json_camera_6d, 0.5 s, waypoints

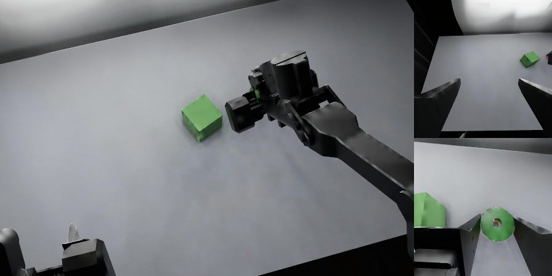R 106 -94 788, -31 -32 90, 90 -40 17, 37. L -206 124 450, -18 -43 88, 97 -21 10, 86. Camera 744, 0 -37 -93
{"right": {"position": [0.106, -0.094, 0.788], "rotation": [-0.301, -0.861, -0.410, 0.903, -0.395, 0.167], "gripper": 0.037}, "left": {"position": [-0.206, 0.124, 0.450], "rotation": [-0.144, -0.878, -0.457, 0.973, -0.211, 0.098], "gripper": 0.086}}

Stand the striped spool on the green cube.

{"right": {"position": [0.106, -0.110, 0.751], "rotation": [-0.299, -0.859, -0.415, 0.903, -0.395, 0.167], "gripper": 0.000}, "left": {"position": [-0.206, 0.124, 0.450], "rotation": [-0.144, -0.877, -0.458, 0.973, -0.211, 0.098], "gripper": 0.086}}
